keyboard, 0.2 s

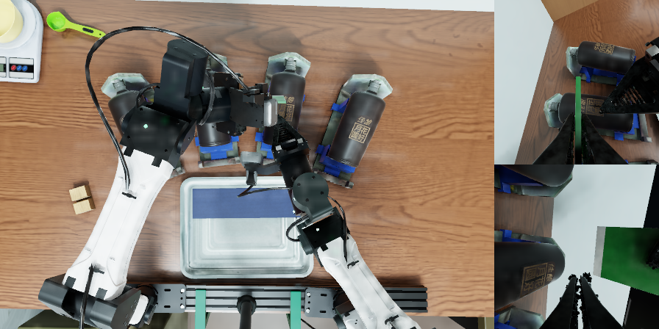R 67 656 117, -27 25 93, -15 -97 21, 0. L 35 590 143, 82 53 21, 1 36 -93, 4. Camera 851, 0 100 4, 100 0 0

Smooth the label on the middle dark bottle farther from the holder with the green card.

R> d14 f10 w5 k1 l1 L> d17 f7 s4 k1 e1 x4
